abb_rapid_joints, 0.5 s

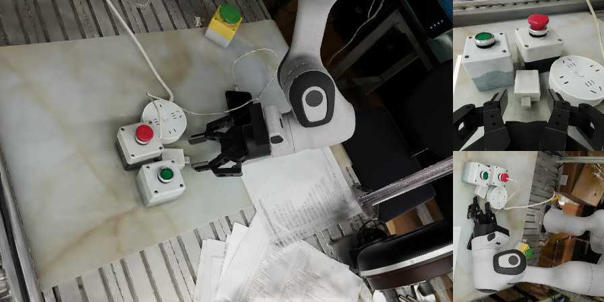R joints 27 50 -17 -94 -36 107 96, 578 -44 47, -23 -80 -56, -96 28 0, 52. Camera 810 -407 749, -26 51 -82, 40 83 39
MoveAbsJ [26.8,50.5,-16.8,-94.0,-35.8,107.4,95.9], vmax, fine, tool0;
g_MoveTo 52.3;

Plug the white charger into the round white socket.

MoveAbsJ [25.8,51.5,-17.6,-95.4,-36.5,110.3,96.4], vmax, fine, tool0;
g_MoveTo 51.9;
